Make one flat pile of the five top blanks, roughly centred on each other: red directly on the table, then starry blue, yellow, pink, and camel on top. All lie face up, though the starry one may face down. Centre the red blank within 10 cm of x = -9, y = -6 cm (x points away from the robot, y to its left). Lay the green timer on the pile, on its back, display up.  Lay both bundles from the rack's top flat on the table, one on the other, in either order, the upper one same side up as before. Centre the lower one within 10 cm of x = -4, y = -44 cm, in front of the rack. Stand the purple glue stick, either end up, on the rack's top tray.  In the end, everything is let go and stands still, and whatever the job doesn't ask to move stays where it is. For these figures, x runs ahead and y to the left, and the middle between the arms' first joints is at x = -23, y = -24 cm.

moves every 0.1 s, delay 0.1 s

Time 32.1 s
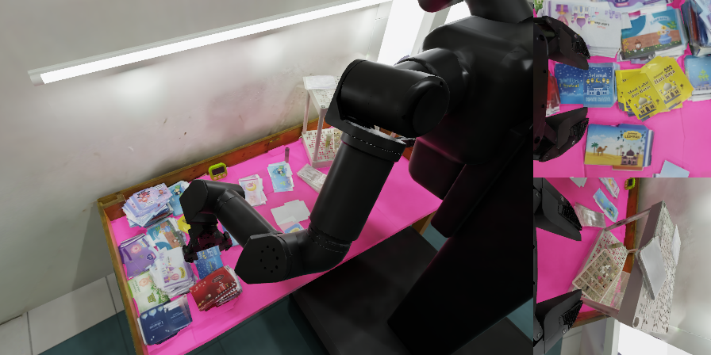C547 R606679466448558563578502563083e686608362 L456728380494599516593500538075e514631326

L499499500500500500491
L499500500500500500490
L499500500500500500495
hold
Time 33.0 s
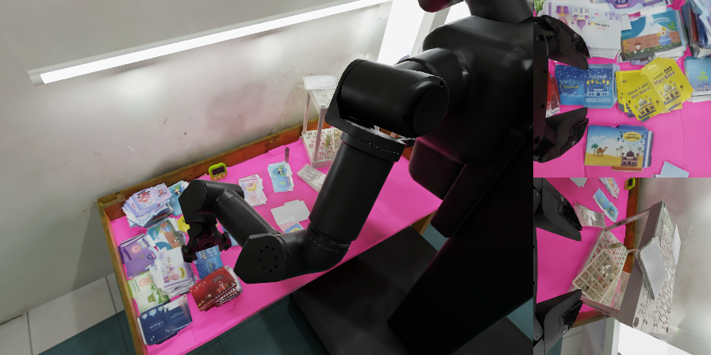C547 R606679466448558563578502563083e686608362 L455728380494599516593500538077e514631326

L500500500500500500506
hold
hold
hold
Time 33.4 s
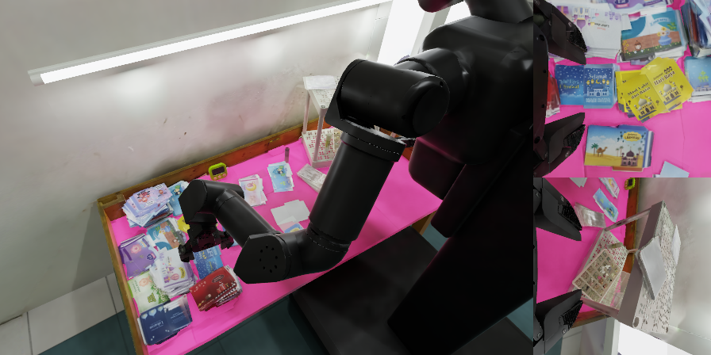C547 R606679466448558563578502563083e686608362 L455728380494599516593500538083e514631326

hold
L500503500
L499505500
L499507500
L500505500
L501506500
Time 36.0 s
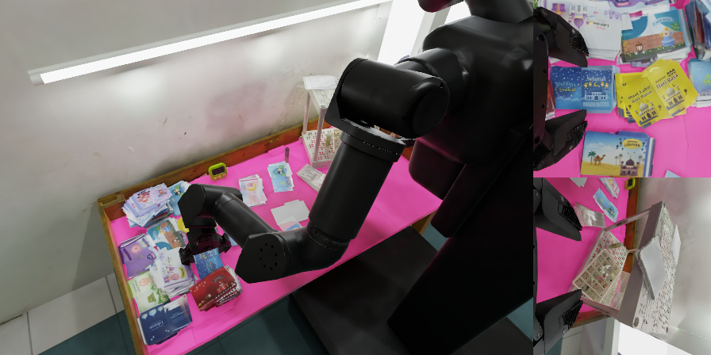C547 R606679466448558563578502563083e686608362 L454732379493598516592500539075e514632327

L504502501500500499491
L505502501
L506501501501501499493
L506495502501500498494
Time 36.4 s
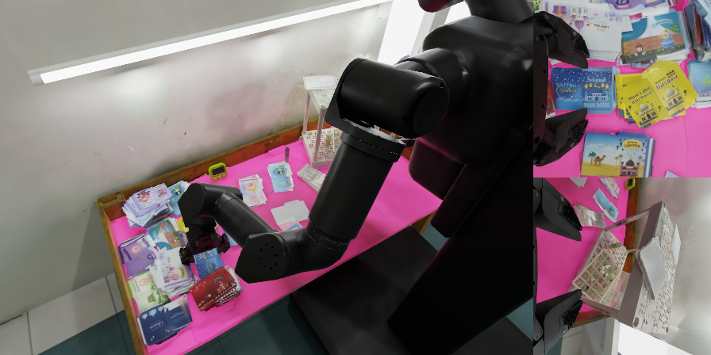C547 R606679466448558563578502563083e686608362 L453731379492598515592501539071e514632327

L507489502501500498495
L502491500
L498496498
L499499498
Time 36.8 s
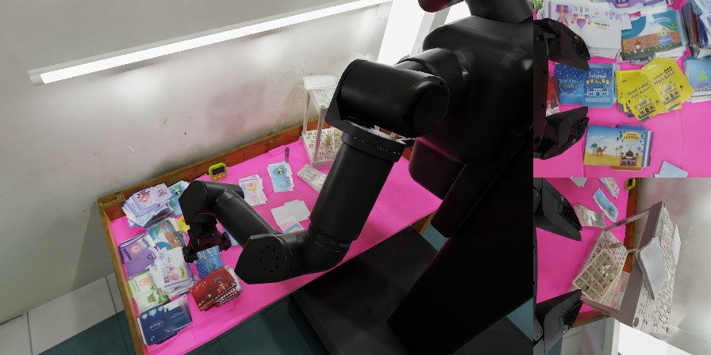C547 R606679466448558563578502563083e686608362 L455729380494598517592499538066e514631326

hold
hold
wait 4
L500500500500500500517
L500500500500500500517
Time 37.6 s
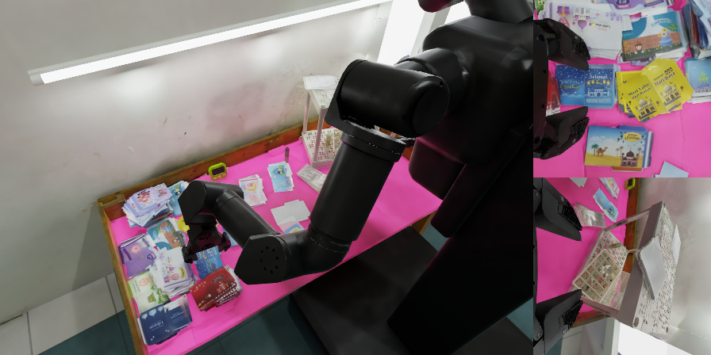C547 R606679466448558563578502563083e686608362 L455728379494598517592499538067e514631326

L500500500500500500514
L500500500500500500507
hold
hold
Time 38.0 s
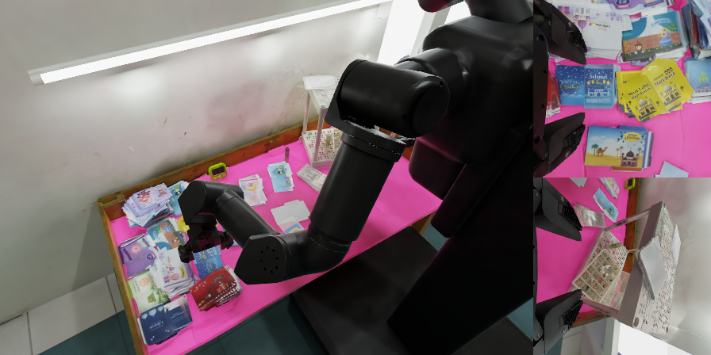C547 R606679466448558563578502563083e686608362 L455728379494598517592499538083e514631326

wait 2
L499502500
L498505500
L498507501
L498507502
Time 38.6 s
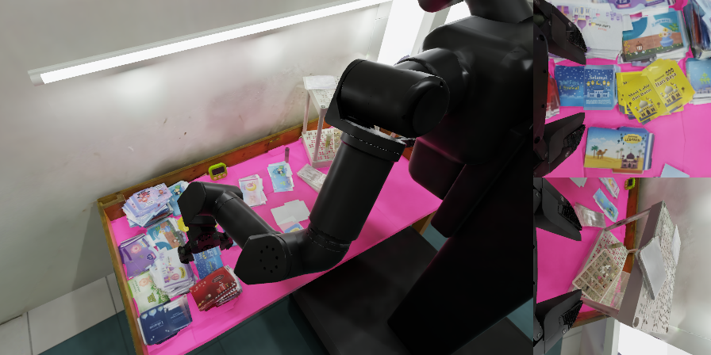C547 R606679466448558563578502563083e686608362 L454730379494598516592499539083e514631326

L500507502
L501508501
L502506501
L502504501
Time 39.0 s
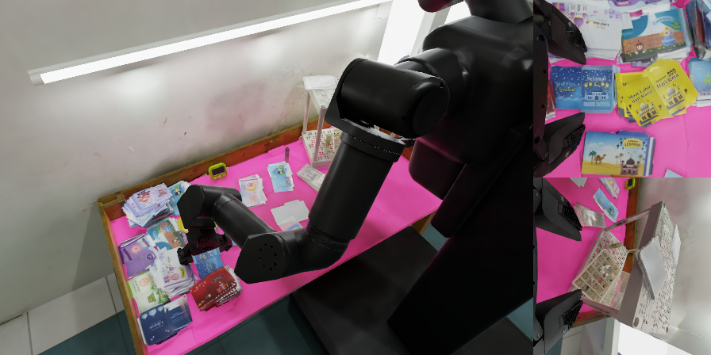C547 R606679466448558563578502563083e686608362 L454732379494598516592499538083e514632327

L501503502
L501503502
L501502501
L502501501
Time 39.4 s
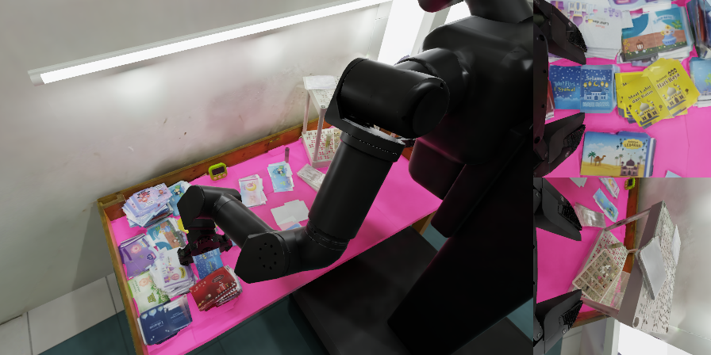C547 R606679466448558563578502563083e686608362 L454732379494598516592499539083e514632328

L502501501
L501501501
hold
hold
hold
L501501500
L501501500
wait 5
L500501500
hold
hold
hold
hold
L500500500499500500485
L500500500499500500485
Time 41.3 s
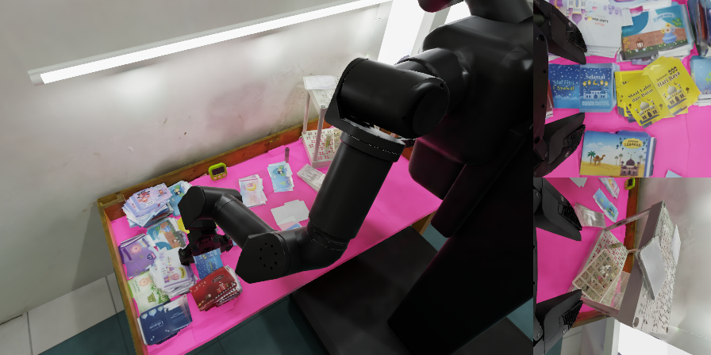C547 R606679466448558563578502563083e686608362 L454733380494599516592499539082e514632328

L501500500500501500487
L502500501501501500489
L503501501501501500490
L503501501501500499490
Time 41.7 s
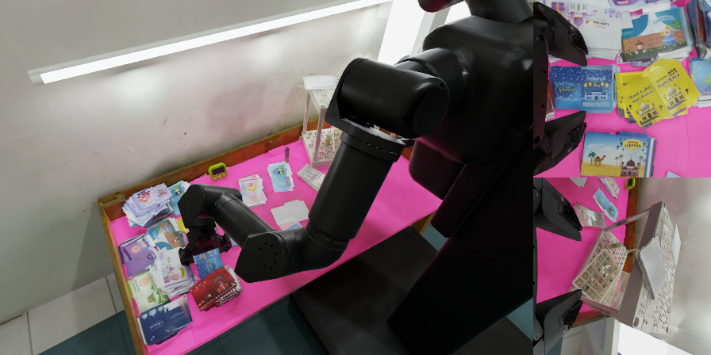C547 R606679466448558563578502563083e686608362 L454732379493599516592501538077e514632328

L504501502501500499492
L505502502501500499493
L506501502501500498494
L506501502501500498494
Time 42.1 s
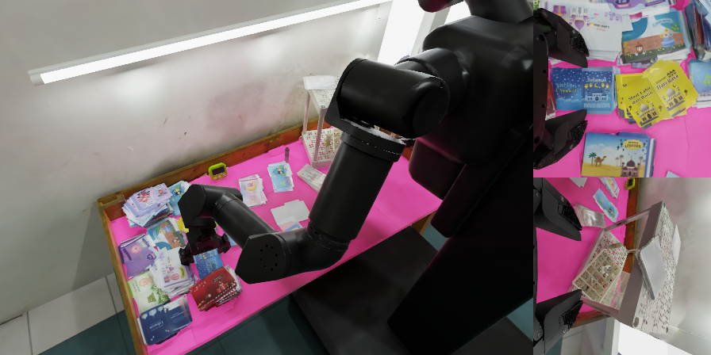C547 R606679466448558563578502563083e686608362 L453731379492598516592501538074e514632327

L505502502500500498504
L505502502
L506502502
L506502502
